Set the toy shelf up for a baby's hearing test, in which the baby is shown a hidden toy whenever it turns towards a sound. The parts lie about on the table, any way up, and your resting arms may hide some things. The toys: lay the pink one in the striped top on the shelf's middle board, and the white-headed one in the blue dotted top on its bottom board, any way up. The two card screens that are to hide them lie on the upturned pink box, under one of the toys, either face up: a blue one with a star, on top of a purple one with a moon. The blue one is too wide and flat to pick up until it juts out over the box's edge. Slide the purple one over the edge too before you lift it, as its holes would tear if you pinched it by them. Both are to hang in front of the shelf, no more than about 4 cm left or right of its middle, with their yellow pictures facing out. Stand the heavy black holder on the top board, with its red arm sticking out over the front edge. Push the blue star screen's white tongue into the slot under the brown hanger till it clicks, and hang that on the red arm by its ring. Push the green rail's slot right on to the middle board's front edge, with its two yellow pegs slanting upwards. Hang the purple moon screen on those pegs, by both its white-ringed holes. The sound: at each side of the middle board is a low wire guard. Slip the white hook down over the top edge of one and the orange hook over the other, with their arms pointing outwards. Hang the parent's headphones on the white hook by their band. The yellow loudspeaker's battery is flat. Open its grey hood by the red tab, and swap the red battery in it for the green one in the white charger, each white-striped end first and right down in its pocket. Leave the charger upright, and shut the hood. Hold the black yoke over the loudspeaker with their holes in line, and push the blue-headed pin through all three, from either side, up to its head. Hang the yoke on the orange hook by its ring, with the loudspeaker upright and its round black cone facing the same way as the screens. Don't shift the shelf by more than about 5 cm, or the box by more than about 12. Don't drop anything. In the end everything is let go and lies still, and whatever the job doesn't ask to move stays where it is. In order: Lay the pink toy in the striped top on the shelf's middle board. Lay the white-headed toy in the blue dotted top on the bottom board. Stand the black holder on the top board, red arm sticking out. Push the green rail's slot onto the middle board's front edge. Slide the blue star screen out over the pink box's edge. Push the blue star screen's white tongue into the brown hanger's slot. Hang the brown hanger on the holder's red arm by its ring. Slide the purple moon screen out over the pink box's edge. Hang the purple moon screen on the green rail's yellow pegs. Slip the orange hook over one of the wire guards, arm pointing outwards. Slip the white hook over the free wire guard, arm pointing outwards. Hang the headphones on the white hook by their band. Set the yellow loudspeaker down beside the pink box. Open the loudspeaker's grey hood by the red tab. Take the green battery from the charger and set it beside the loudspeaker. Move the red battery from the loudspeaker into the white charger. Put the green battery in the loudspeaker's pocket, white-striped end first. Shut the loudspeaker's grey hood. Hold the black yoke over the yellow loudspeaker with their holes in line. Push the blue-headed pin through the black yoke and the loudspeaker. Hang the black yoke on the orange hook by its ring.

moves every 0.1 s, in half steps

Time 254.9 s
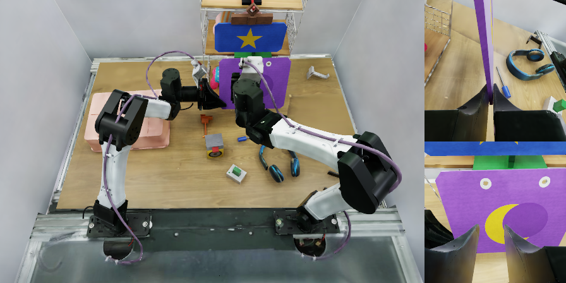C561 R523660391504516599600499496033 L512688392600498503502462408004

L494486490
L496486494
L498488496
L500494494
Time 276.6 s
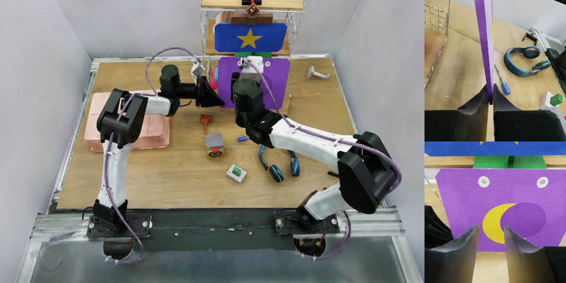C561 R523659391504516599600499496033 L511687394600498497496460408004

L498490504506500498497
L498492504506500498497
L498492504506500498497
L498492504506500498497
L498492502506500498497
L498492502506500498497
L498494502
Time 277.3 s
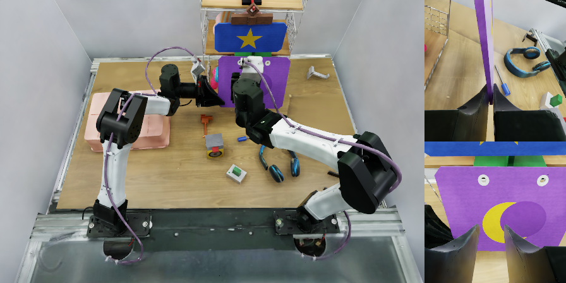C561 R523659391504516599600499496033 L511687394600498498497461408004

L498494502
L498498498
L498498494504506500497
L498498492504506500497
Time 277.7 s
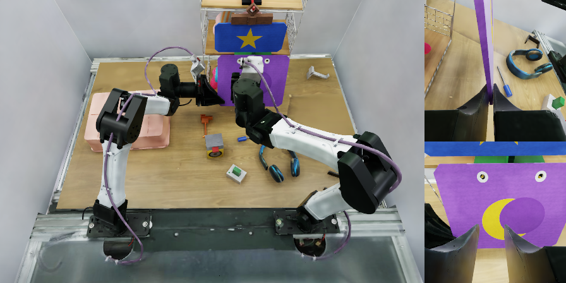C561 R523659391504516599600499496033 L511687395600498499499461408004

L498498492504506500497
L498498494504506500497
L498498494
L500498494
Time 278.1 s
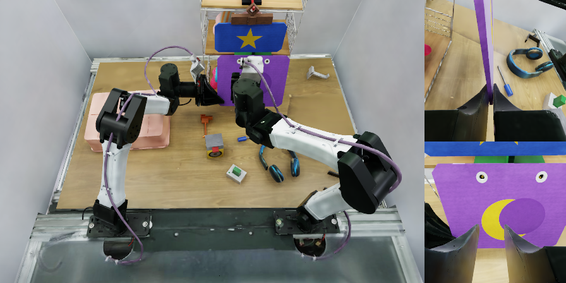C561 R523659391504516599600499496033 L510686395600498498498463407004

L500500494
L500502496
hold
hold
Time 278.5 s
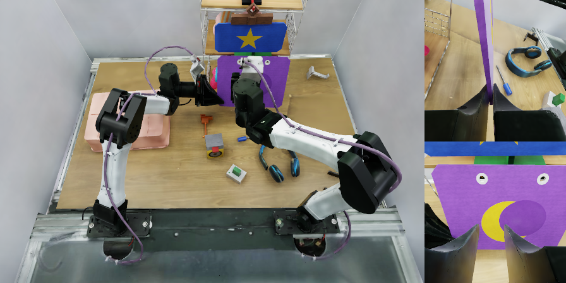C561 R523659391504516599600499496033 L510686394600498497496463407004

hold
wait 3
L498508502496500500497
L496516504494500502497
L494522506494502502497
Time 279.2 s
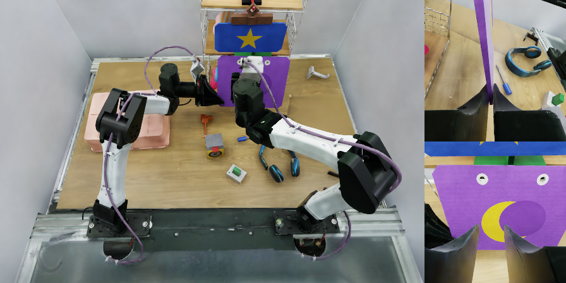C561 R523659391504516599600499496033 L510686394600498497496463407004

L494524506494502502497
L494524508494502502497
L496526510494500502497
L498522510494500502497
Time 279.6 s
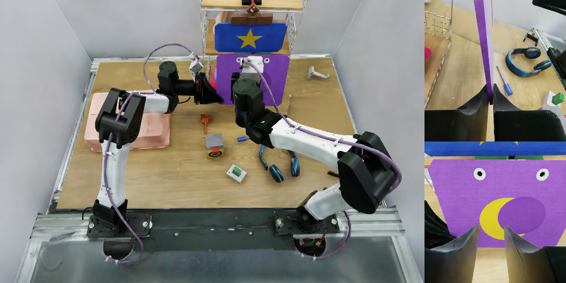C561 R523659391504516599600499496033 L510685395600497496495465407004

L499520512494500502497
L500524510494500502497
L498528508492500502497
L498536504490500504497
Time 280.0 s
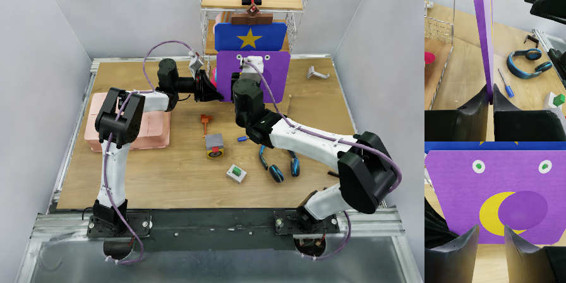C561 R523659391504516599600499496033 L510682396600497496495467406004

L498538502490500504497
L498538502490500504497
L498538502490500504497
L498536502492500504497
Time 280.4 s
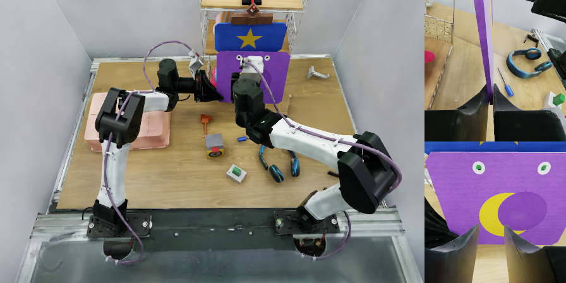C561 R523659391504516599600499496033 L510684396600497496495465406004

L498534502492500504497
L500522502494500502497
L500510504
L500504504
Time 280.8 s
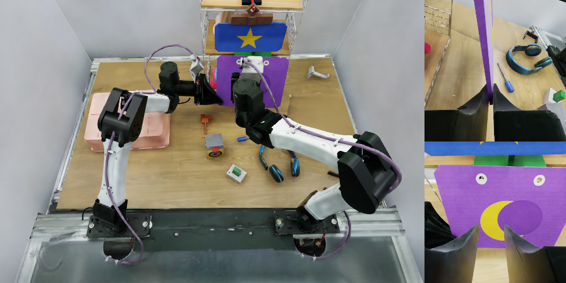C561 R523659391504516599600499496033 L509688396600498494494463407004

L500496504
L500496504
L500496504
L500496504
L500496502
hold
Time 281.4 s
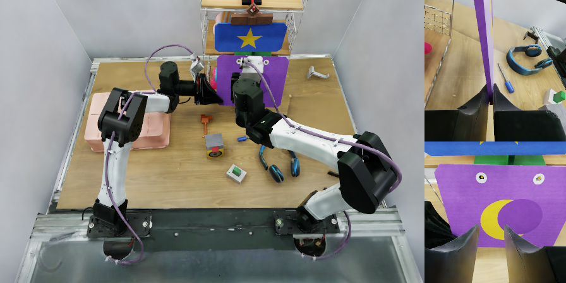C561 R523659391504516599600499496033 L510688396600498495495462408004

hold
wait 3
L502500502
L504502508502500500497
L503504512
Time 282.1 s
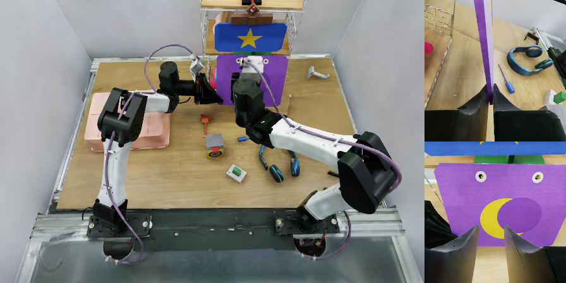C561 R523659391504516599600499496033 L510687397600498496495462408004

L505508516500498500497
L503510514
L504510510
L502506506
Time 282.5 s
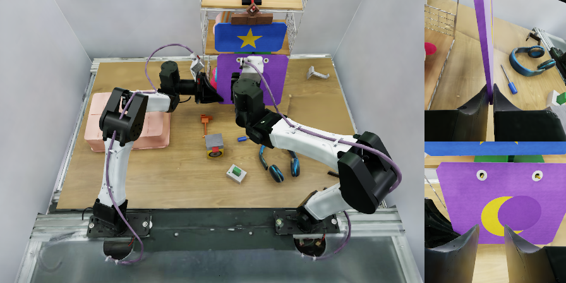C561 R523659391504516599600499496033 L510688398600498496496462407004

L502504506
L502504506
L502504506
L502504504
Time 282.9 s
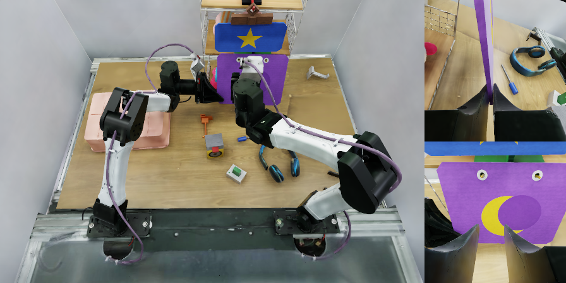C561 R523659391504516599600499496033 L510688399600498496496463407004

hold
hold
hold
L500502500498500500514
L500502500498500500513
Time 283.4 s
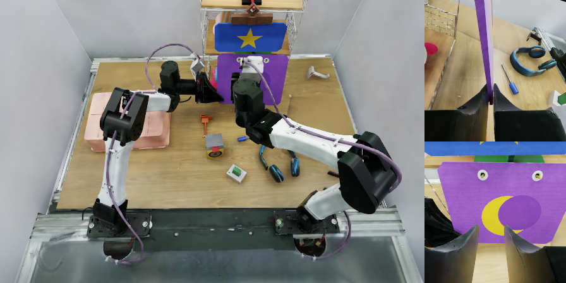C561 R523659391504516599600499496033 L510688399600498497496462407010

L500502500498500500511
L500504496
L500504496
L498504496
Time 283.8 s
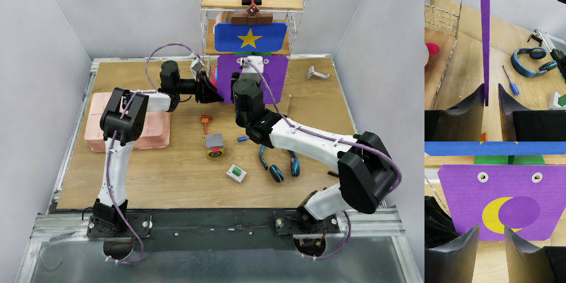C561 R523659391504516599600499496033 L510688400600498498497462408017

L498504496
L500502496
L500500496
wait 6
L502494498502496500540
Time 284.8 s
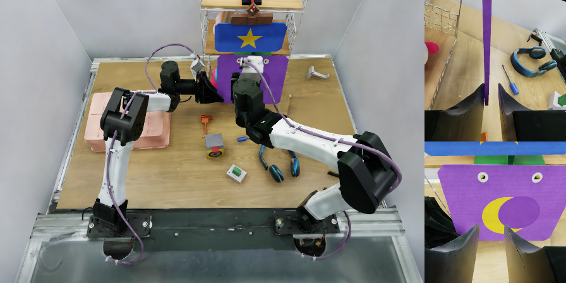C561 R523659391504516599600499496033 L510689399600498497497461408021

L502488498504490498540
L502492502504484498533
L502496506504480498506
L492492508504476498500
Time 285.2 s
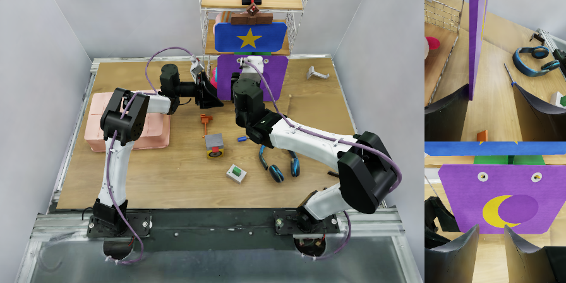C561 R523659391504516599600499496033 L510691399600498501500461408059

L480484509504474498500
L482478507506478498500
L476466507508480496500
L474456509512480497500
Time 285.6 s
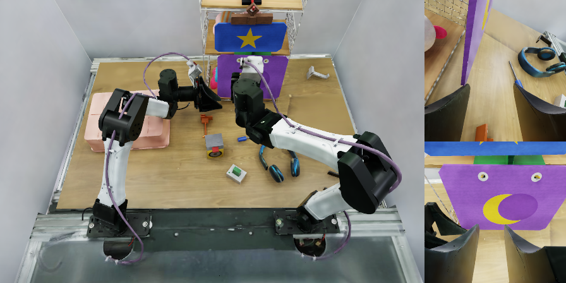C561 R523659391504516599600499496033 L507695399600500509508458410060

L470458505512480497500
L478460505512484497500
L482462505512486497500
L482468505510486496500
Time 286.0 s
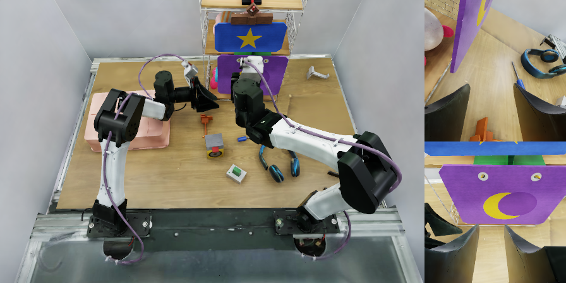C561 R523659391504516599600499496033 L504694400599500514513459410060

L478472501508486498500
L476470501508486498500
L480464503510488498500
L486462503512490497500
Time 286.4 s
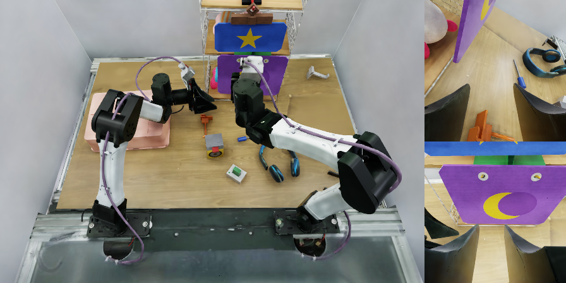C561 R523659391504516599600499496033 L502695399598501518516457411060

L492462504512492497500
L494466502510492496500
L494466502510494498500
L494468502510494498500
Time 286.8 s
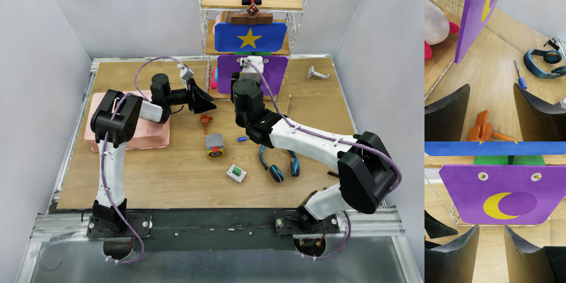C561 R523659391504516599600499496033 L502694399598500519517459411060

L496468502510496498500
L496478504508496498500
L498494502
L498508502
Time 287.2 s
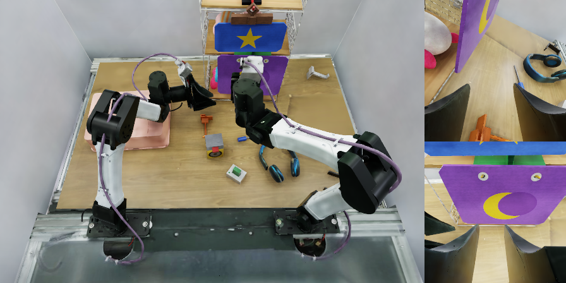C561 R523659391504516599600499496033 L501689400598498521518462409060

L500510500
L500508500
L500508500
L500506500
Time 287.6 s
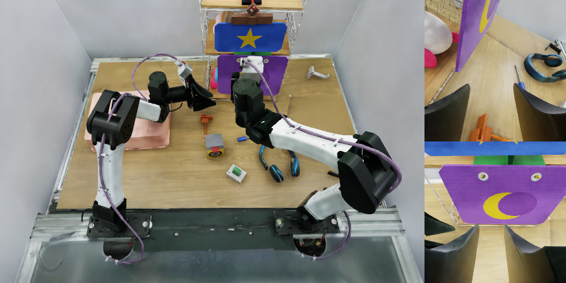C561 R523659391504516599600499496033 L501689400598498521519463409060

L500506500
L500506500
L500506500
L500506500
R523490485500500502500 L494506498494494506500
R548480468502500502500 L486508495491488512500
R562474459504500504500 L480508495487484513500
R579482450500500500500 L476496491487476519500
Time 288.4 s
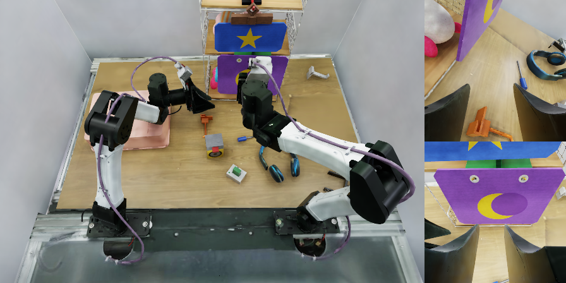C561 R528655388504513599600502495033 L499693399597503526525460412060

R581498450 L474486491487470525500
R560520463490498492500 L478488491489476521500
R535532476489496489500 L481494487485472525500
R511532489489496489500 L481510483481470529500
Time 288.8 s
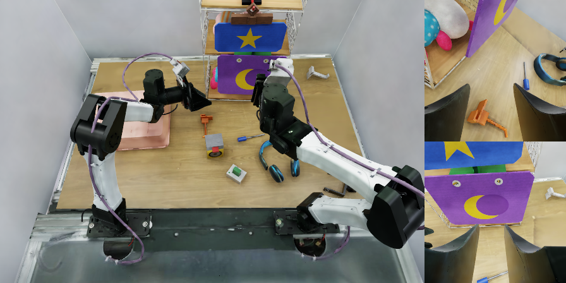C561 R537652384505512599600504494033 L495689399591514539541460418060

R500536492489496489500 L481522471472464535466
R502532494490498490500 L484516467474462537466
R502530494492498492500 L488512465476462537475
R502528494492498492500 L488516463474460537500
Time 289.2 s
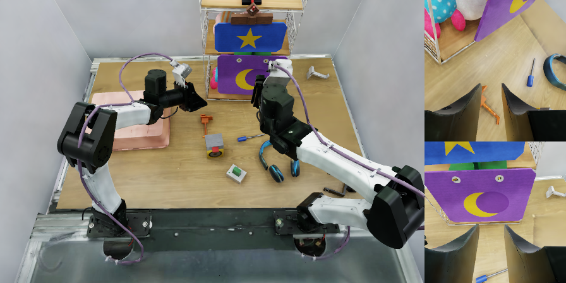C561 R537654383505514599600503495033 L492689396579531552561461431026

R502524494492498492500 L486520467474458537500
R502514496496498494500 L488518467472458537500
R502506498 L488520465472456537500
L490514465472454535500
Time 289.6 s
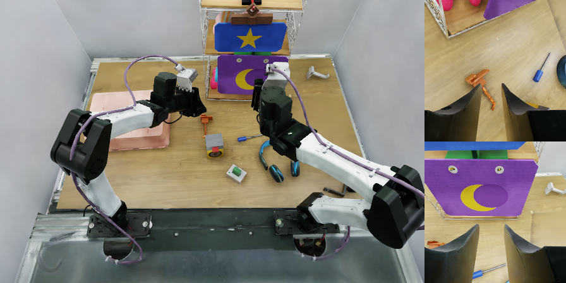C561 R538657382504517598600499496033 L491694391561551560579468448026

L493516472474454535500
R500490502 L495516476476454535500
R500490502 L495508478476452535500
R500492502 L495506476476450535500
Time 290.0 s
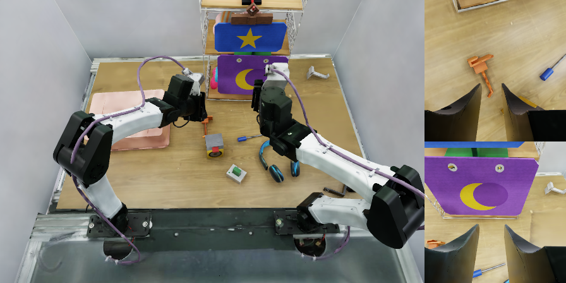C561 R538657382504517598600498496033 L491696387540566563591478466026

R500492502 L495510476476450535500
R500492502 L493520472476450537500
R500492502 L489528471474450539500
R500492502 L487528471476450539500
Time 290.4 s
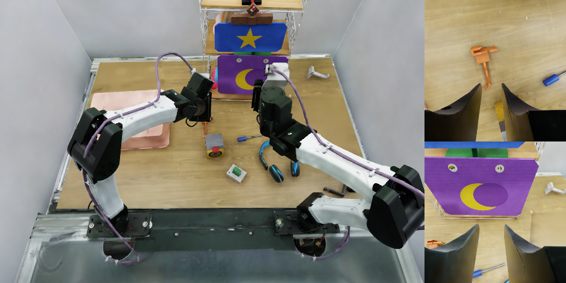C561 R537657382504517599600498496033 L492697384516577562599491486026

R500492502 L487528477481460529500
R500494502 L485530479487472521500
R500494500 L485528483491480514500
R502496500 L492522490496486510500
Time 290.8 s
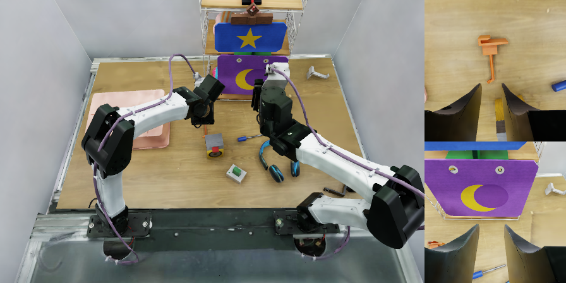C561 R537657383504516599600499496033 L491701382502582558600499498026

L500520494498488508500
L504522494500490506500
L506518494500492506500
L508512494500494504500
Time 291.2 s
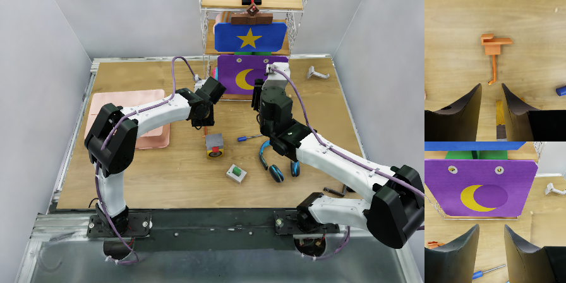C561 R538657383504516599600499496033 L490704382499582557600501501026

L506508496500494504500
L506506496500496504500
L506506496
L506504496
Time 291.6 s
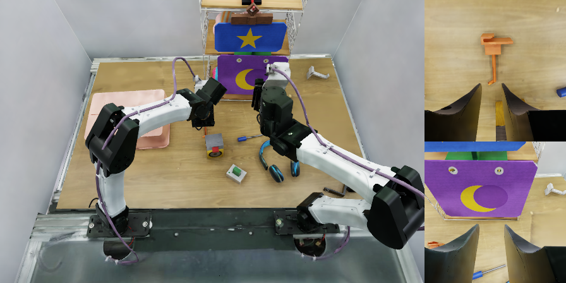C561 R538656383504516599600499496033 L490705382498582557600502502026

L506502496
L504498498
L502494502
L500496502
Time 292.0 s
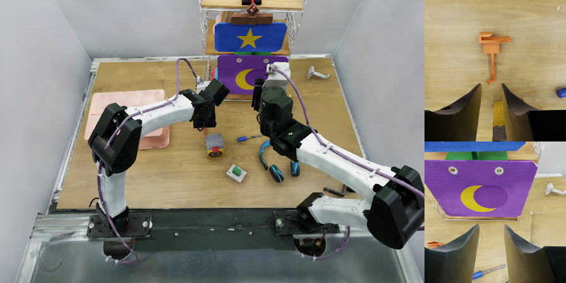C561 R538656383504516599600499496033 L491705381496582557600503502026

hold
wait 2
L500522508
L499538514498498500500
L499542516
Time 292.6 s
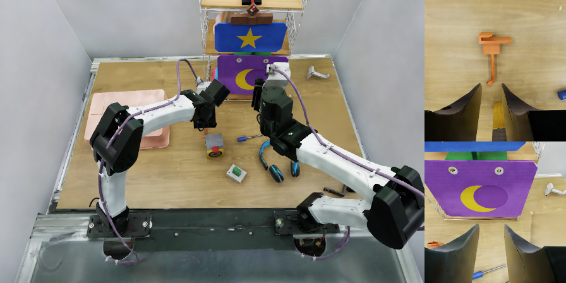C561 R538656383504516599600499496033 L491707381495583556600504503026

L503542518
L503534520
L501528522
L499524520
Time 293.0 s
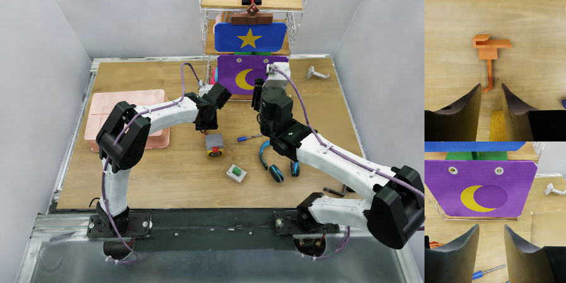C561 R538656383504516599600499496033 L492711383495583556600504503026

L495526518
L493528514
L493530512
L491532512
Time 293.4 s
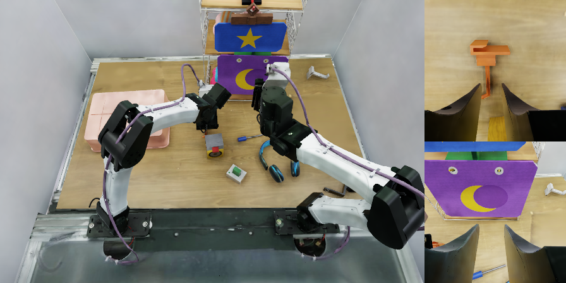C561 R538656383504516599600499496033 L493713385495582557600503504026

L490534510
L490530508
L490526504
L490522502
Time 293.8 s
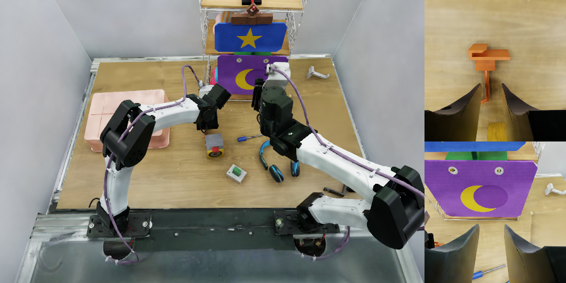C561 R538656383504516599600499496033 L493715386495582557600503504026

L490520500
L488520499
L488518499
L494510500
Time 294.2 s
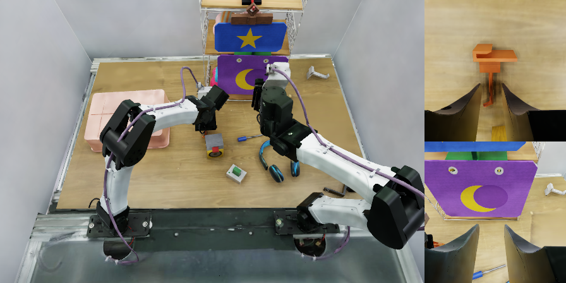C561 R538656383504516599600499496033 L491717386495582557600503505026

L502504500
L506500498
L504500496
L502502496
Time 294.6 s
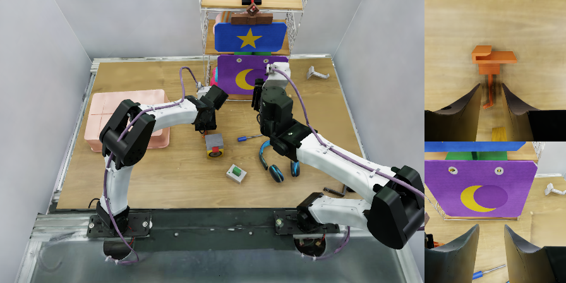C561 R538656383504516599600499496033 L491717386496582557600502504026

hold
hold
L500500498498500502474
L500500498498500502474
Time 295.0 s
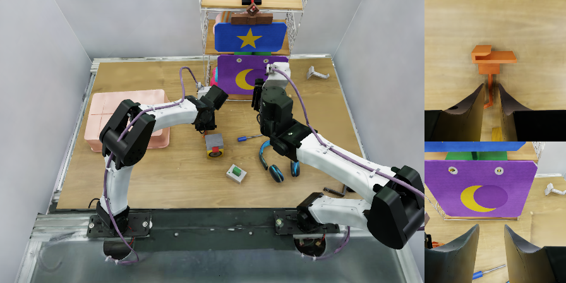C561 R538656383504516599600499496033 L491717386496582557600502504011

L500500498500500502484
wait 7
R487498489504490498500 L500470502502500500496
R475496479510480494500 L502440506504500498496
R467494470514472495500 L504420508504500496496
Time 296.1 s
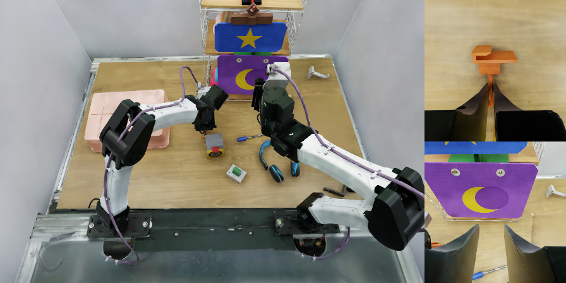C561 R537655382501514599600500499033 L491717385495583555600504503006

R460496458518464491500 L506394508502498492496
R448500447521456487500 L506374506499496488496
R443500443523452485513 L504360498489492477496
R443498441525452485513 L502352492481488469496
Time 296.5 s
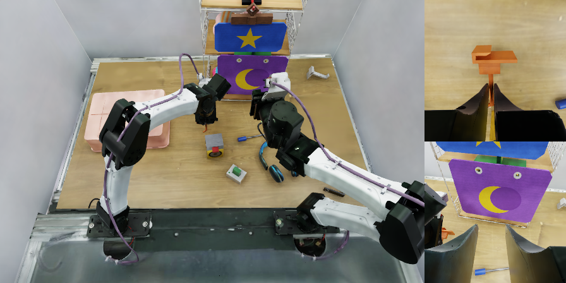C561 R533654375486506599599497514036 L492708386495585553600504503006

R452498454521460487510 L497372488481486469496
R450498452523460485500 L493378480478482467496
R447500445525456485500 L498384468472482463496
R454508454519464487500 L502404468477486469496
